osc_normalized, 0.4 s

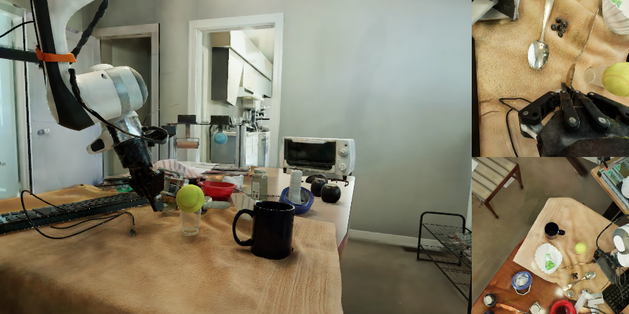R 489 246 53, 32 -24 -92, 12 -95 29, 8. Camera 168 -389 252, 67 74 -10, 74 -67 4

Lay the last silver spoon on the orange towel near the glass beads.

[0.004, -0.018, -0.055, 0.000, 0.000, 0.001, 1.00]
